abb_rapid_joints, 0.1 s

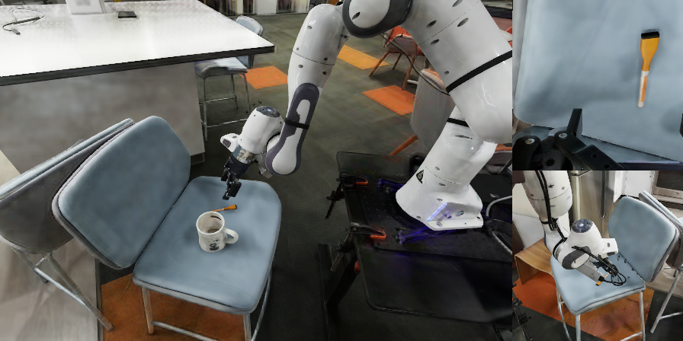R joints -27 53 12 -119 -22 193 -16, 615 -80 84, 41 10 -91, -26 97 0, 88. Camera 468 526 750, 4 -74 -68, -99 -9 4
MoveAbsJ [-26.7,52.7,11.7,-119.4,-21.7,193.0,-15.5], vmax, fine, tool0;
g_MoveTo 88.4;

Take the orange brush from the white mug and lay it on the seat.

MoveAbsJ [-33.4,40.4,17.2,-129.0,-23.3,186.8,-15.6], vmax, fine, tool0;
